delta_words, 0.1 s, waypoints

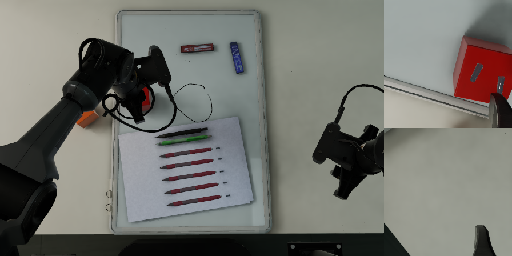R 332 740 67, 1 100 0, 49 -1 87, 39. L -124 760 225, 1 100 1, 34 1 -94, 17. Camera 865, 1 98 20, 100 -1 0

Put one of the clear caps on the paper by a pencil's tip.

R away 1 tipaway 0 open 1 L right 1 down 30 near 1 tipnear 1 tipleft 1 close 1
